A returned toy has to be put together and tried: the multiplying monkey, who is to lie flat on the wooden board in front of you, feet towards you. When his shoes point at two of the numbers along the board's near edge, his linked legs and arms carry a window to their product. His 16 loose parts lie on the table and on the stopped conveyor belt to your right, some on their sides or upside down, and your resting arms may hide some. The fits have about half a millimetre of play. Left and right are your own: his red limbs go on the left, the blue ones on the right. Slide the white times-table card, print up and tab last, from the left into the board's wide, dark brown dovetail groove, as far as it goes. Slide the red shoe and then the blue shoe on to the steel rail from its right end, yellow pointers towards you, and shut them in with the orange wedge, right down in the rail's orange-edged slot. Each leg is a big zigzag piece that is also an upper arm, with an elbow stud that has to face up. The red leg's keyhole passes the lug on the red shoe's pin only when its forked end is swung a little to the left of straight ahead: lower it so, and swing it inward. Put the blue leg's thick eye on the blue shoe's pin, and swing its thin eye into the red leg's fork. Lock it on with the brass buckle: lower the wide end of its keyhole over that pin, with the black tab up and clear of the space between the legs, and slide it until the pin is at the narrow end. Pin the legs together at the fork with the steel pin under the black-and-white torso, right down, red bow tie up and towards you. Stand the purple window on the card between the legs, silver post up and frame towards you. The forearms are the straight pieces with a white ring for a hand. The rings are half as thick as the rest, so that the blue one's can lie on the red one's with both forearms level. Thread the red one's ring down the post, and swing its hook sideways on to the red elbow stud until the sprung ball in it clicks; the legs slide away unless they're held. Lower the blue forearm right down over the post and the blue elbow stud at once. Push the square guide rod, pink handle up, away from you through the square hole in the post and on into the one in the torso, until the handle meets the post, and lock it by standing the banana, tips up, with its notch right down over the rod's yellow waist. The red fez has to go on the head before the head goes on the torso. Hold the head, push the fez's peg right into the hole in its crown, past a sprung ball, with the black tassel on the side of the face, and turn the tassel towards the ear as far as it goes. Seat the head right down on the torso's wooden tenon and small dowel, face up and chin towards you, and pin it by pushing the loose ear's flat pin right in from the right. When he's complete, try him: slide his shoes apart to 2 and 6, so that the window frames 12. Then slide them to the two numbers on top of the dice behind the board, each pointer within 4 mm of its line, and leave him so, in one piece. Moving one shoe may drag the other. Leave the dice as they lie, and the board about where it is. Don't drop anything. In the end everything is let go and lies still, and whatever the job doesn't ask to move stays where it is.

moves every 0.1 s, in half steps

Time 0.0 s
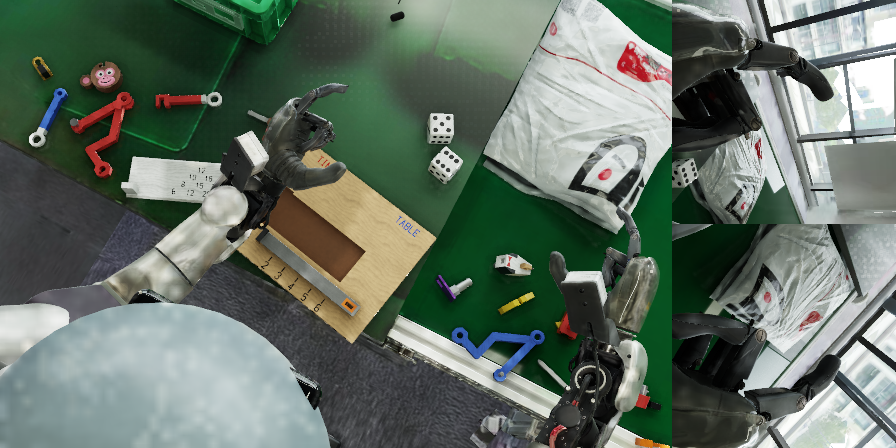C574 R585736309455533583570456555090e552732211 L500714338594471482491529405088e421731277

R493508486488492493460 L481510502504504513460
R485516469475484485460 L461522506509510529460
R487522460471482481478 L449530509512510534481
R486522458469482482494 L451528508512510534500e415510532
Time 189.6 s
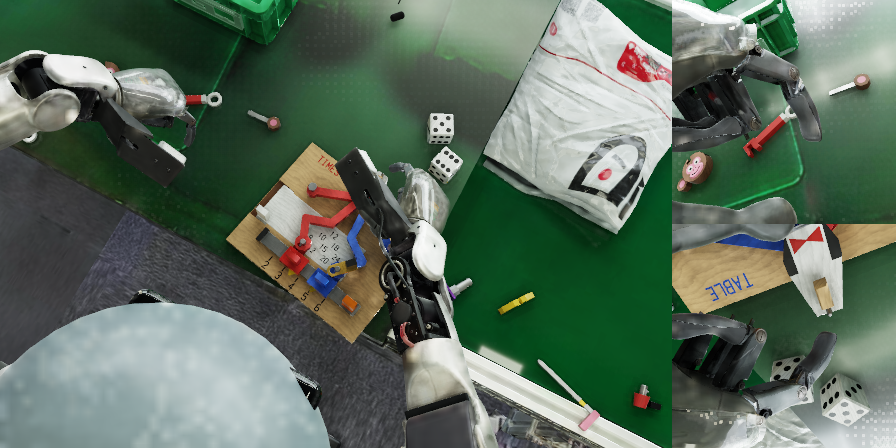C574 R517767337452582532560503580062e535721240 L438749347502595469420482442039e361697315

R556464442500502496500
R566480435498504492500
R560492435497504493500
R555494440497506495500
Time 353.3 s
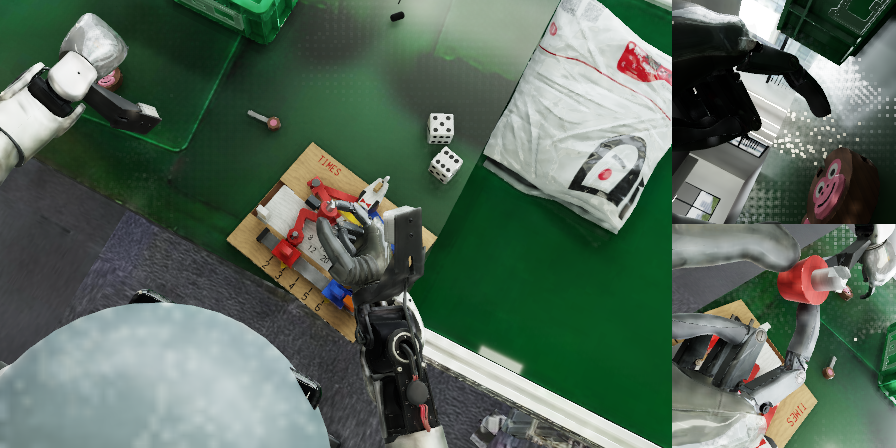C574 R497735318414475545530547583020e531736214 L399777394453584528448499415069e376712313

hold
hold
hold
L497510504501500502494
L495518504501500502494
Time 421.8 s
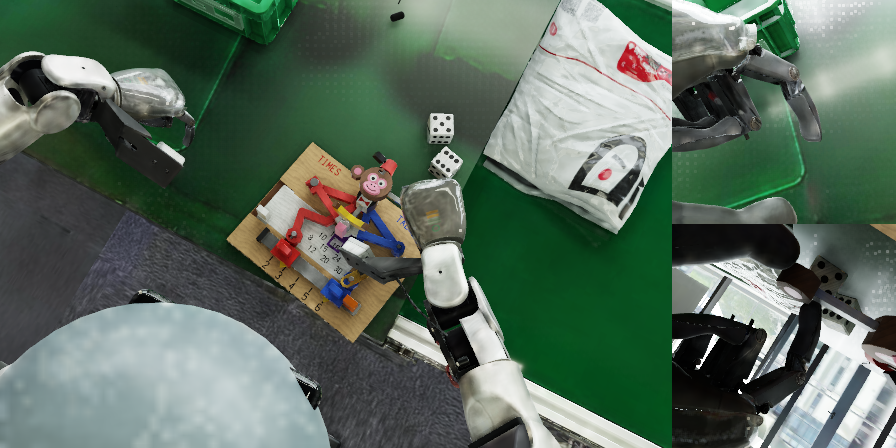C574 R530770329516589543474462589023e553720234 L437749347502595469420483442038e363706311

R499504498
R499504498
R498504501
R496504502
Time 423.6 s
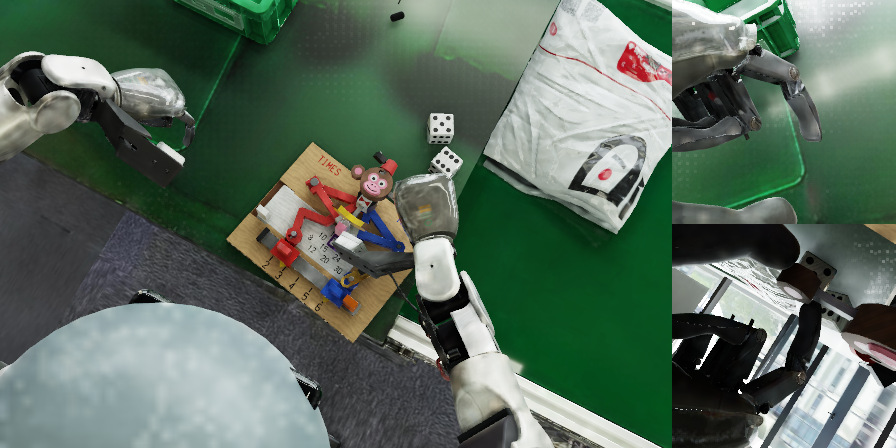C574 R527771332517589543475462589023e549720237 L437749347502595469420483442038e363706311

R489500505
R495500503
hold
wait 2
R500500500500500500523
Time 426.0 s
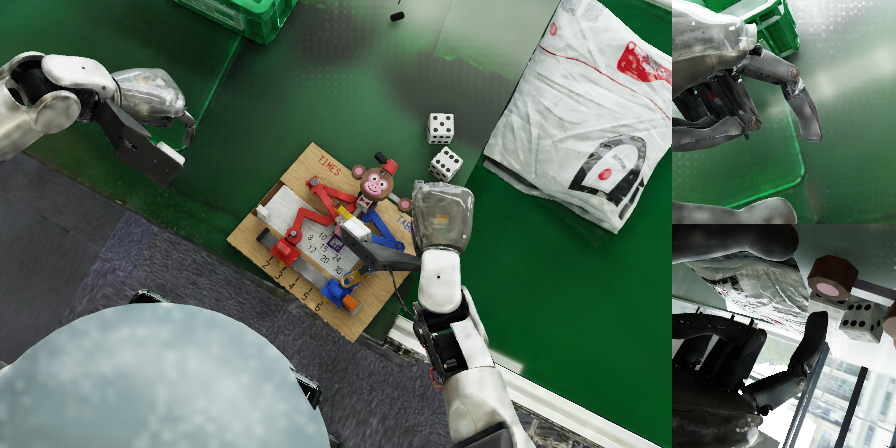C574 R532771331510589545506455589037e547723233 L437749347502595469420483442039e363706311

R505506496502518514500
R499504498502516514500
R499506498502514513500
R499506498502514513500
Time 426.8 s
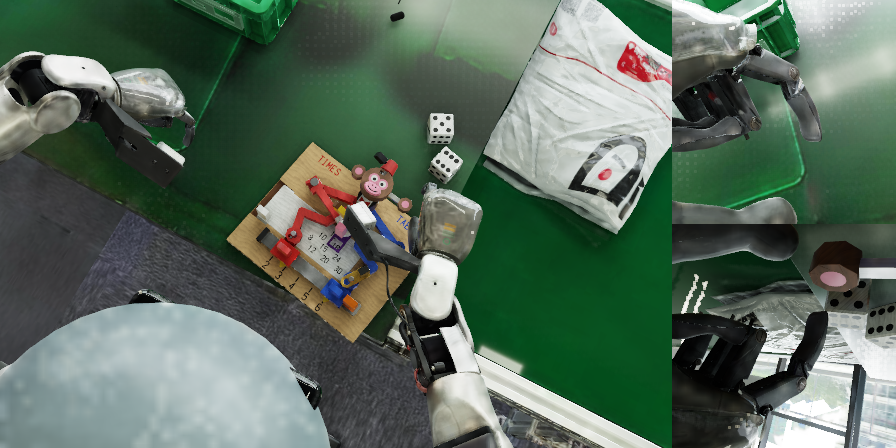C574 R533772331504588547533454583037e542726232 L437749347502595469420483442039e363706311

R497504499502510508468
R495502498499504503468e487506495
R497502499498500501490
R496502497499500503505
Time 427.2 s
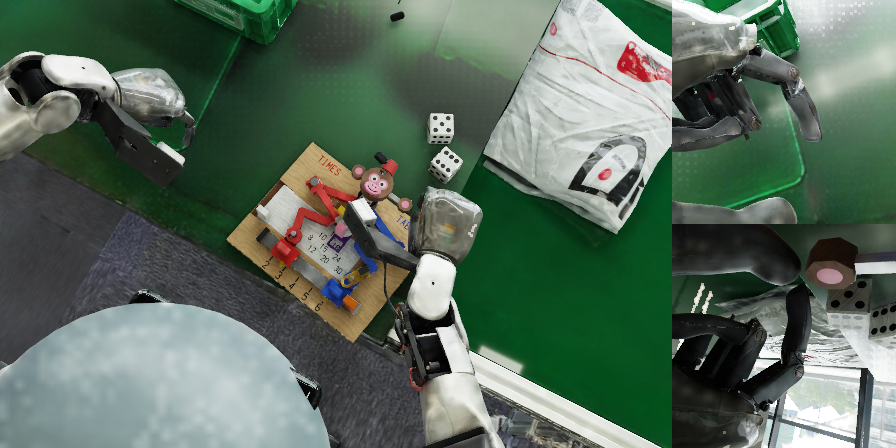C574 R533772332504588547536455582004e540726232 L437749347502595469420483442039e363706311

R499504498
R501504497
hold
R496500502
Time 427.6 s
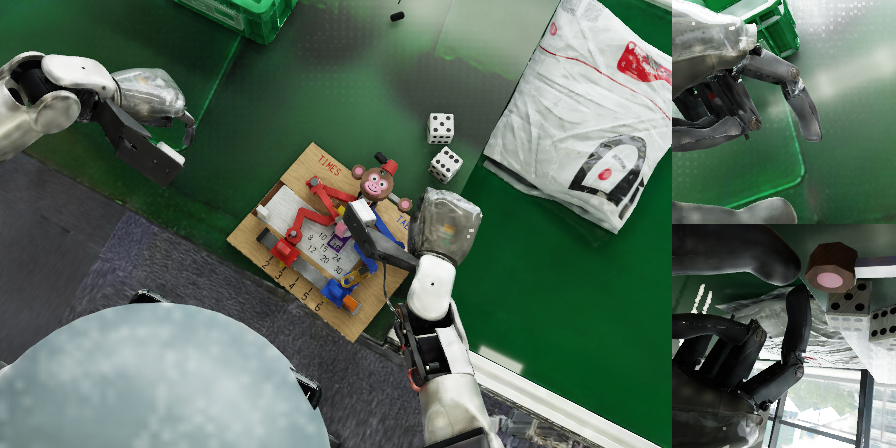C574 R532772331503588547536455582004e540726232 L437749347502595469420483442039e363706311

R495500504
R492498506
R493494508
R495494507
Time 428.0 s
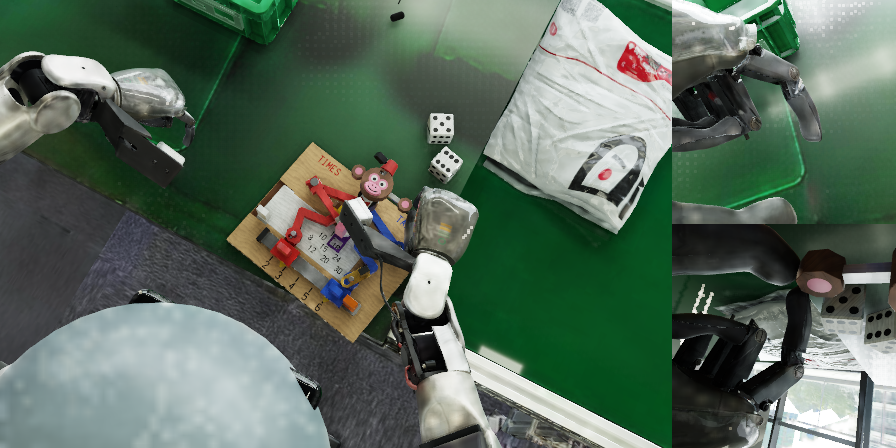C574 R531772332503588547537456582004e538726233 L437749347502595469420483442039e363706311

R496492506
R495492504
R495492504
R494494505
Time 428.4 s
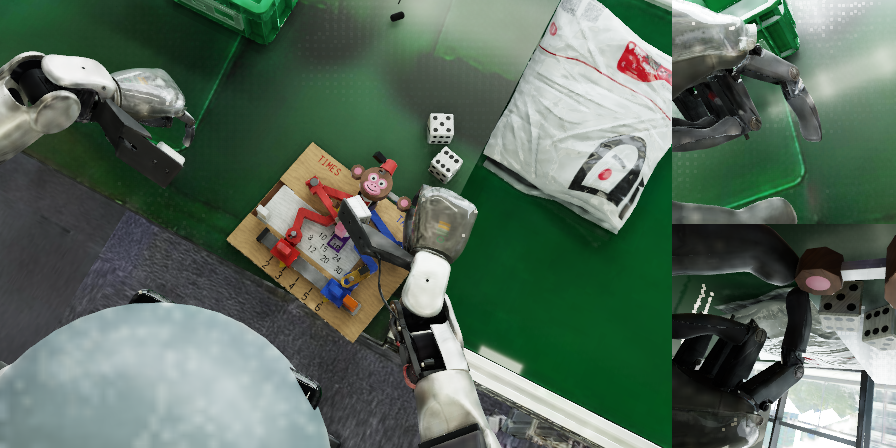C574 R530772332503588547537456582004e538726233 L437749347502595469420483442039e363706311

R494494505
R492494506
R493496508
R495496507
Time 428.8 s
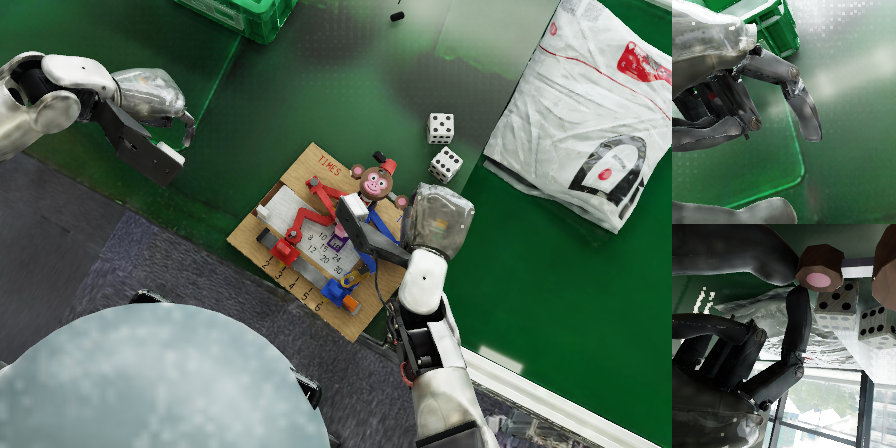C574 R530771333503588547537456582004e537726234 L437749347502595469420483442039e363706311

R495496504
R495496503
R495496503
R495496503
R495496503
R496496502
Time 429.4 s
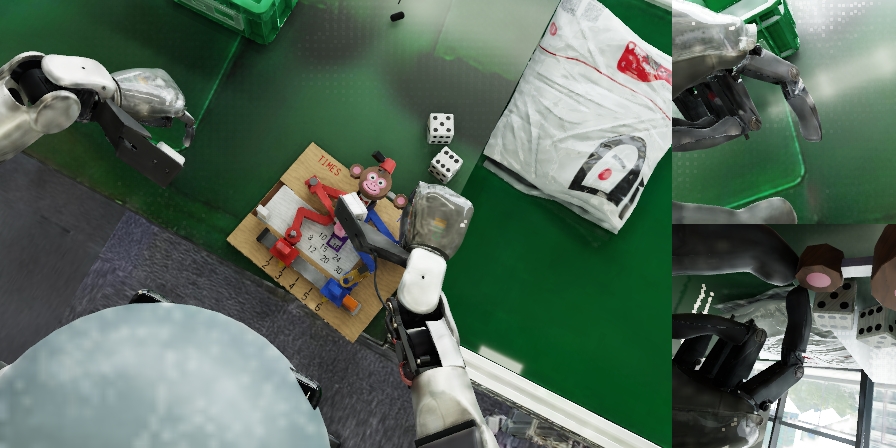C574 R529771333503588547537455582004e537725234 L437749347502595469420483442039e363706311

hold
hold
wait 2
R501500502499498498500
R498500505
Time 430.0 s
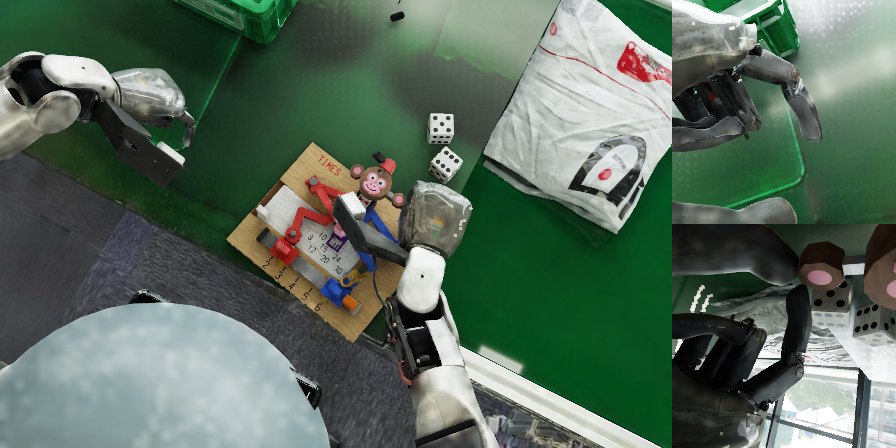C574 R529771334503588547536455582004e537725234 L437749347502595469420483442039e363706311

R498500505499498498500
R495498507
R496500506499496498500
R495498507
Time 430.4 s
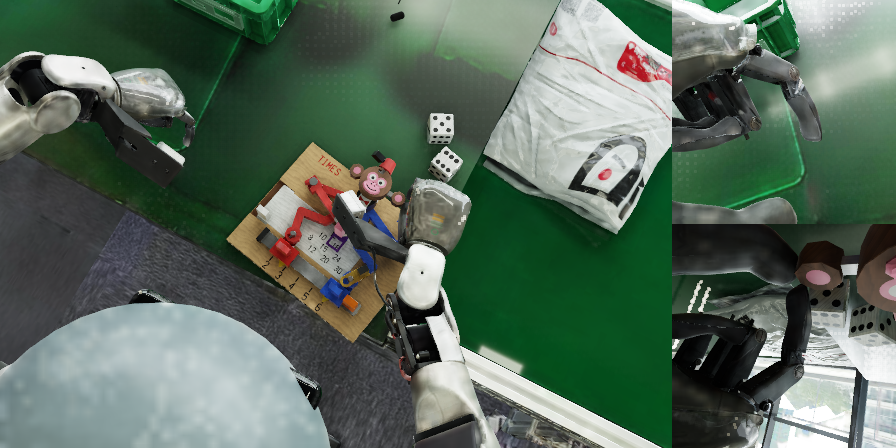C574 R528771335504589546534456583004e536724236 L437749347502595469420483442039e363706311

R492498506499498498500
R488498508
R486498509
R482496509
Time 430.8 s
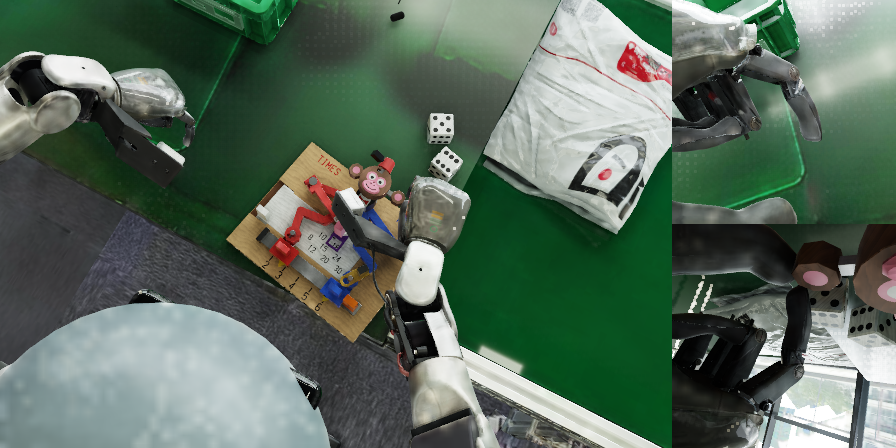C574 R528771336505589545534456583004e536723237 L437749347502595469420483442039e363706311

R483494506
R486494502
R489496501
hold
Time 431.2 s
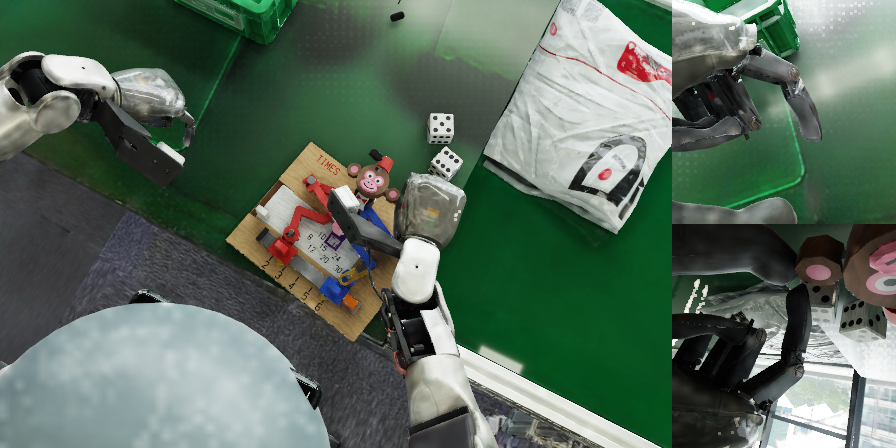C574 R526770336504589546533455583004e535723238 L437749347502595469420483442039e363706311

R499504498
R499504498
hold
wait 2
R496500502
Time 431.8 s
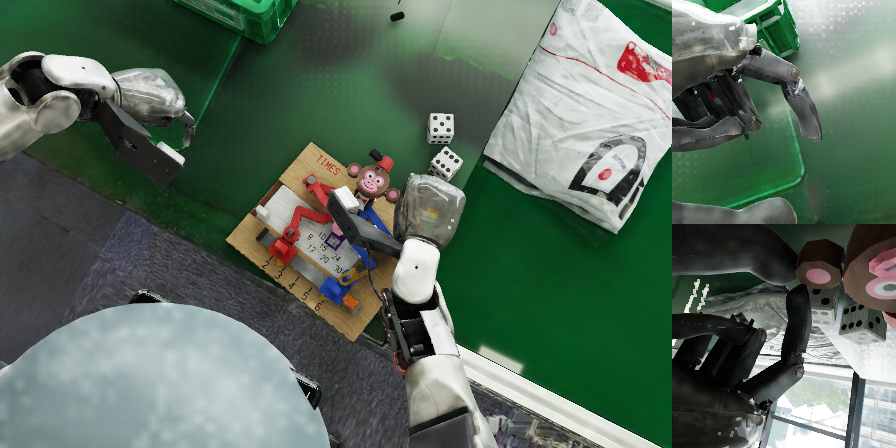C574 R526771336504589546533456583004e535723238 L437749347502595469420483442039e363706311

R495500504499498498500
R496498506
R495496507501498497500
R495496504
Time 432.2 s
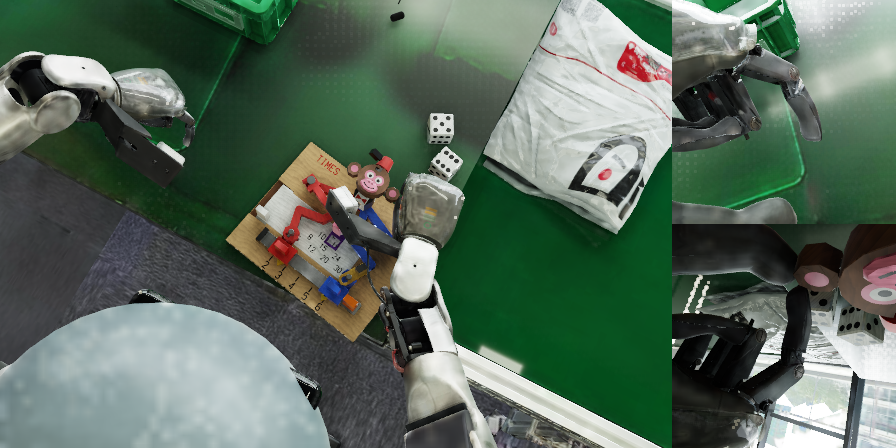C574 R526771337505589545532455584004e534722239 L437749347502595469420483442039e363706311

R495496504
R495496503
R495496503
R496496502
R496498502
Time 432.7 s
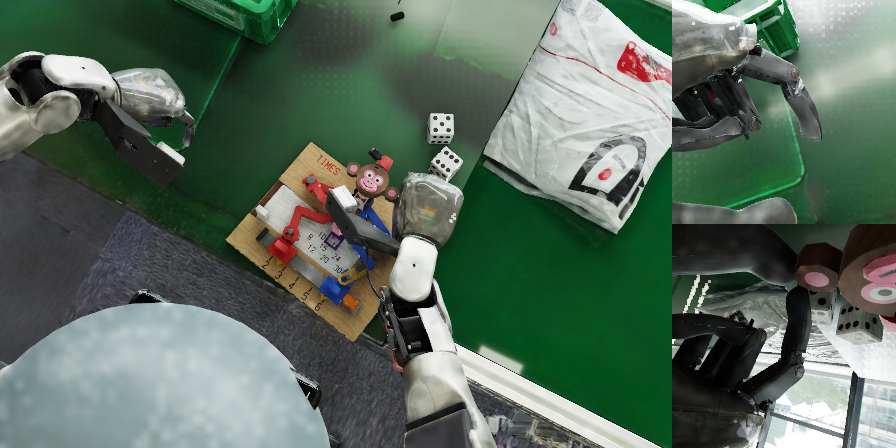C574 R526771337505589546532455584004e534722239 L437749347502595469420483442039e363706311

hold
hold
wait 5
R507490497 L523512482497496495482
R515480490 L544524467494490487482
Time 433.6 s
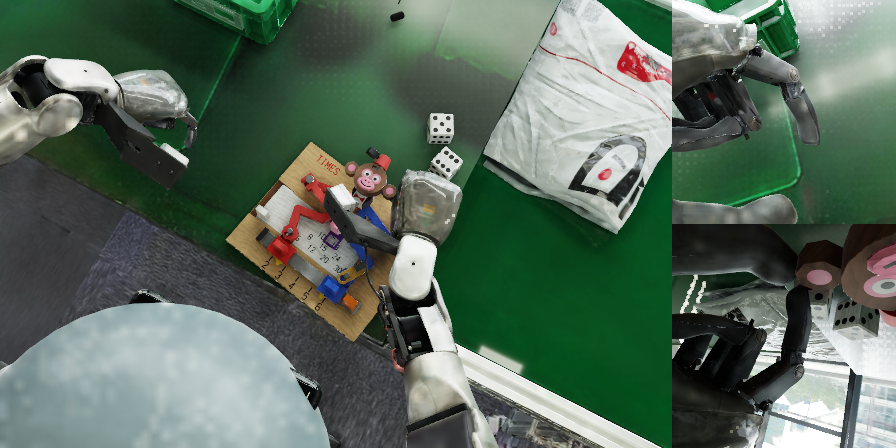C574 R525769337504589546531455584004e535723238 L440750346505595469422485440029e364708309

R522484485 L551530458493490486493
R516482477497502504518 L548530457493490486500
R505474473497504508518 L552530455492490484500
R503474474497504508510 L551530458491490486500
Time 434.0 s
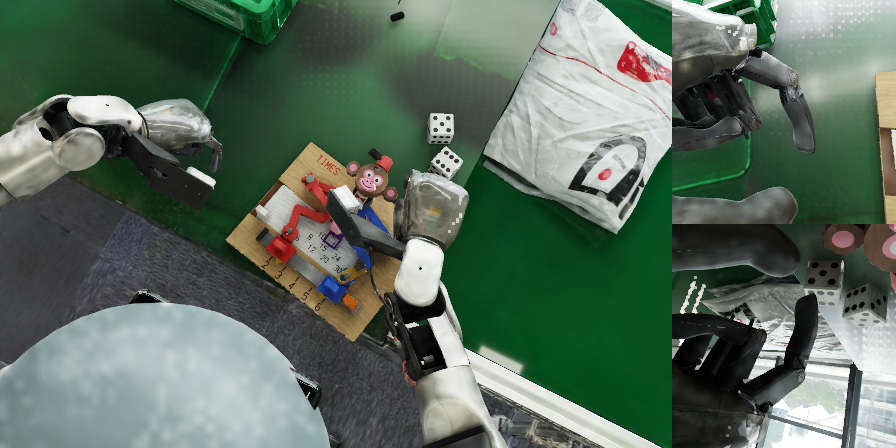C574 R526762334501589546533456584016e540726232 L450756338517592466425490434025e368716303

R493486463494502516500 L551528458491490486500
R482492453494502525500e488532448 L552528457492490484500
R478500451494504525500e476534445 L549530459493490486500
R468512449493504528500 L548532457492490488500
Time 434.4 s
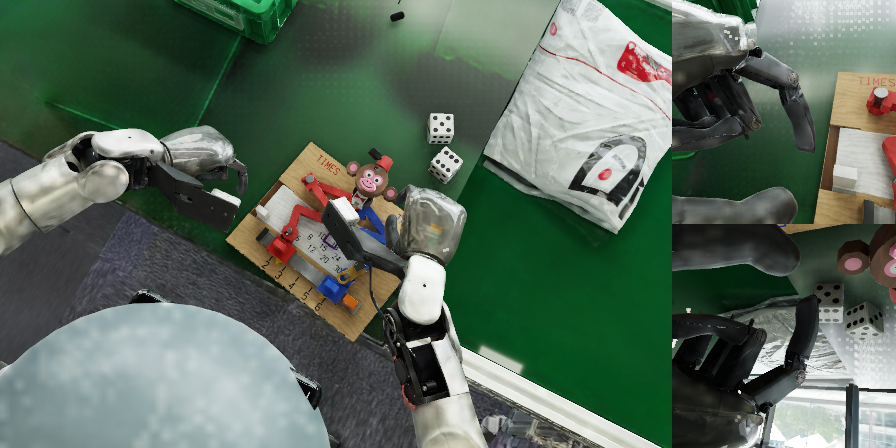C574 R521759326487589544540464585017e539731223 L460761331530588464430495429025e373723297

R467516449492502529500 L552532455491490486500e525526470
R475518452493502526500 L549530459493490486500e525524473
R476522451494502525500e467522449 L547530459494490487500
R473526449493502526500e459522447 L552532455491488486500
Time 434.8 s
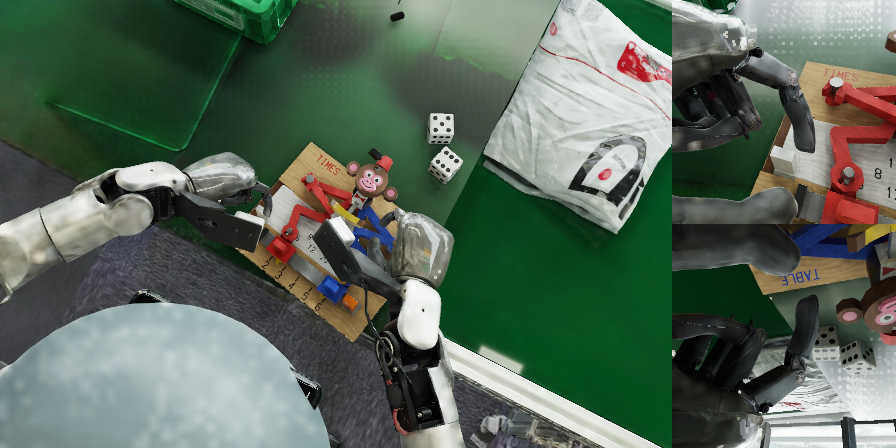C574 R515761317471586541546475585017e534735214 L471767323542583463435499424025e378728291

R467526449491502527500 L550530456491490486500
R466524448493502528500 L527518474495496494500
R468524449493502528500 L508504489
R473526453493502523500
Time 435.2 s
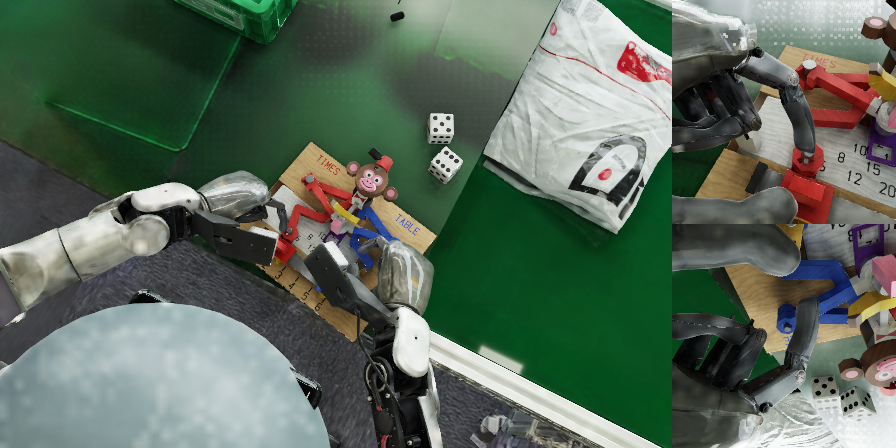C574 R507765308454580538550488586017e529738206 L475770319546580462437499422025e382731287

R489518472494502512500
R493516477495502509500
R492514475497502512500e480502476
R490516474495502513500e480502476
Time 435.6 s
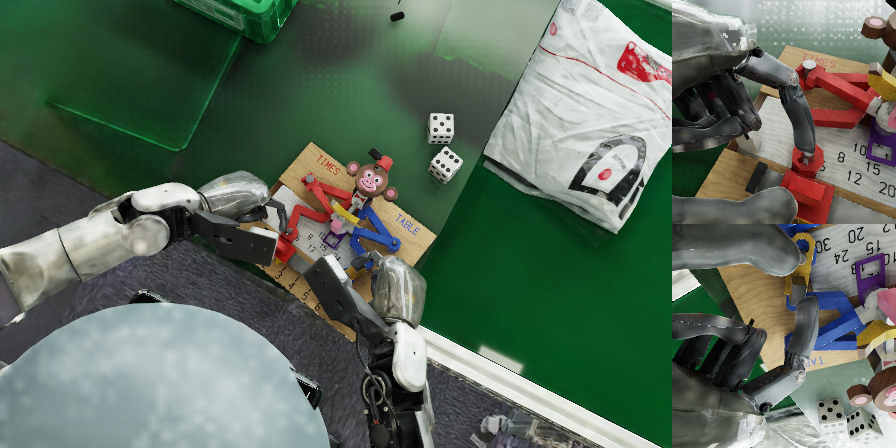C574 R505767303448577537551493586017e526739201 L475770319546580462437499422025e382731287

R488512479494502512500
R492510484497500508500
R496510487498500505500
R498510487495502504500
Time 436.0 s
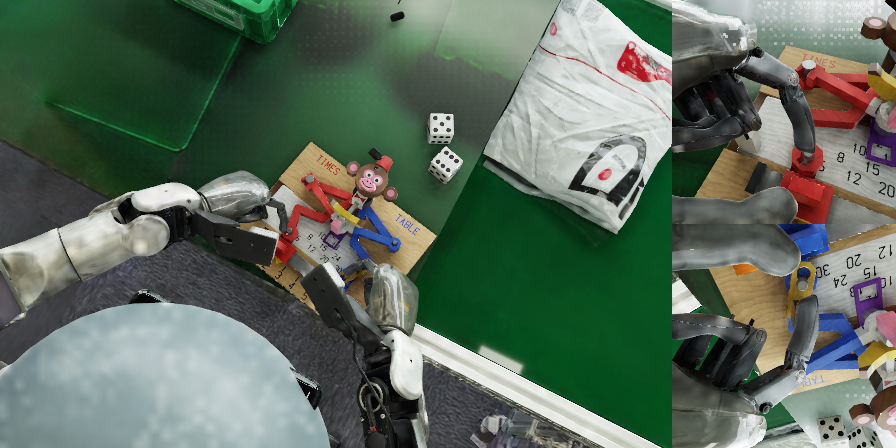C574 R502768301444574536551497586017e524739199 L475769319546580462437499422025e382731287

R498508487495502504500
R498508486498502505500
R496508487498502505500
R500508491
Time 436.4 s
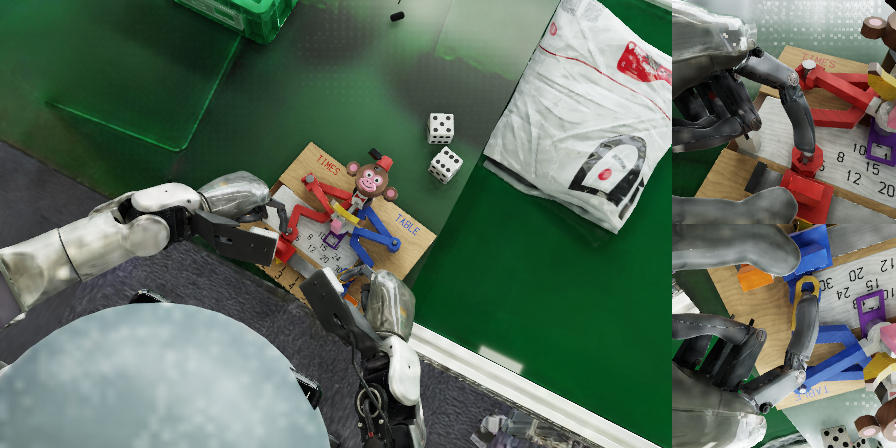C574 R501769299441573535551500586017e523739197 L475770319546580462437499422025e382731287

R503506496
R504504498
R503504496
R503504496
R504504498
R504502498
R504502498
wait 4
R495510503 L503512496
R491518504 L505520496
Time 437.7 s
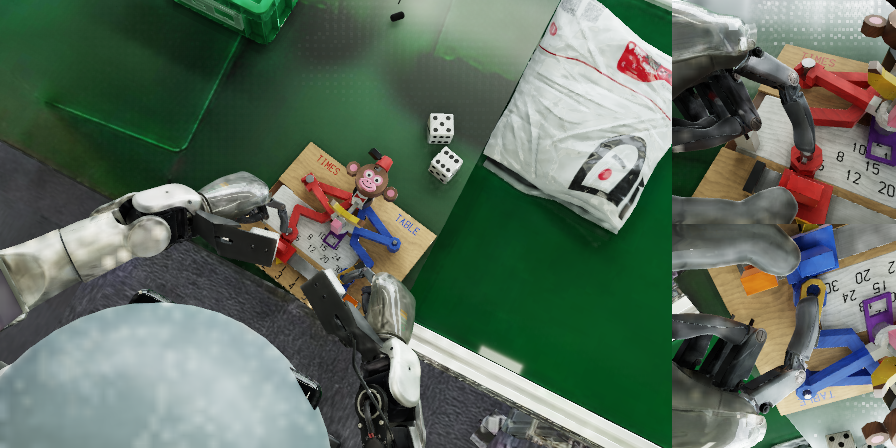C574 R501771298441573535552501585017e523739197 L476771318546580462438499422025e382731287

R489516505 L504522494500498500500
R492506506 L501512497
R495504507 L503510496
R493506508 L504510498
